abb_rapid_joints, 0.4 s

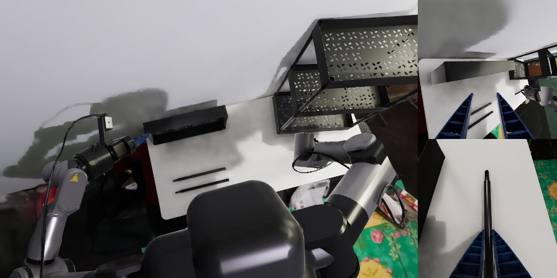R joints -48 -67 103 -84 139 -59 -108, 216 -525 14, -3 -58 -82, -100 5 0, 12. L joints -11 61 -7 -114 -87 -53 -109, 400 172 296, 44 -67 -60, -17 -71 68, 37. Camera 132 5 1160, 23 -6 -97, -24 -97 0
T_ROB_R: MoveAbsJ [-48.4,-66.6,102.9,-84.4,139.1,-59.2,-108.4], vmax, fine, tool0;
T_ROB_R: g_MoveTo 11.6;
T_ROB_L: MoveAbsJ [-11.4,61.2,-6.7,-114.1,-87.1,-52.9,-108.9], vmax, fine, tool0;
T_ROB_L: g_MoveTo 36.6;

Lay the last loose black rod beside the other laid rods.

T_ROB_R: MoveAbsJ [-47.9,-70.0,100.0,-90.1,140.1,-62.8,-108.8], vmax, fine, tool0;
T_ROB_R: g_MoveTo 0.0;
T_ROB_L: g_MoveTo 35.8;
